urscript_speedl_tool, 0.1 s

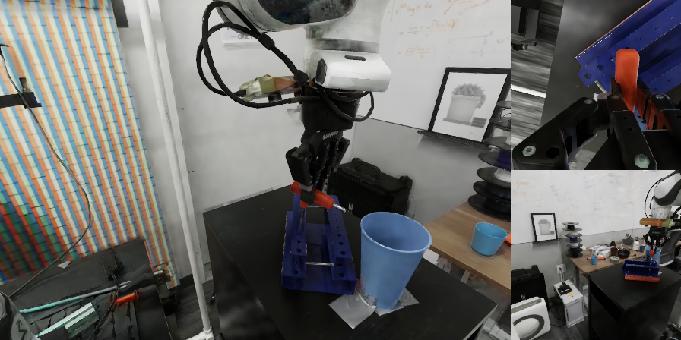R 80 207 350, -13 99 2, 71 7 70, 18. Camera 373, -2 42 91, 100 4 0

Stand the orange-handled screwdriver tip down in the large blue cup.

speedl(in_tool([0.001, 0.002, -0.054, 0.00, 0.00, 0.00]), a=5)
rq_move(255)
